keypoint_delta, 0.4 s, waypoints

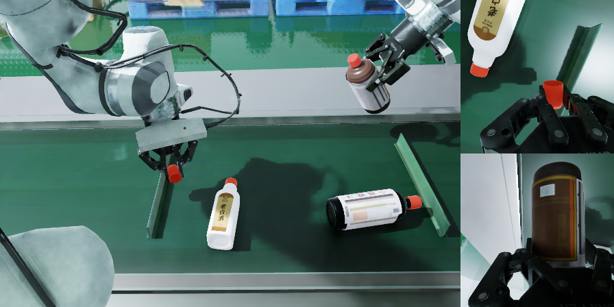R 315 499 843, -60 80 4, 7 10 -99, 75. L -156 621 649, 5 100 -7, -95 3 -30, 28. Camera 702, -2 66 76, 100 4 0

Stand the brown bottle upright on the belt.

R440586447424413403433395486 L525527415522498510466501497
